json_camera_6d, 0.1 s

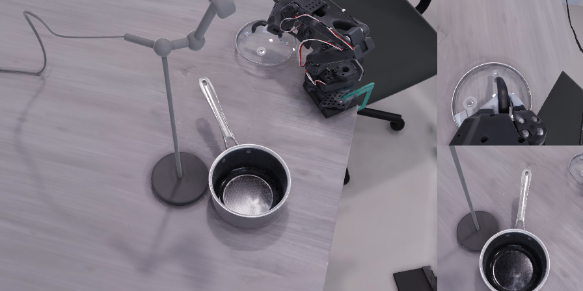R 113 -279 1227, -36 7 93, 39 -89 22, 6. Camera 990, 0 -51 -86
{"arm": {"position": [0.113, -0.279, 1.227], "rotation": [-0.847, -0.443, -0.292, 0.391, -0.893, 0.223], "gripper": 0.006}}

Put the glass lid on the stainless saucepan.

{"arm": {"position": [0.111, -0.284, 1.223], "rotation": [-0.841, -0.444, -0.308, 0.394, -0.894, 0.214], "gripper": 0.000}}
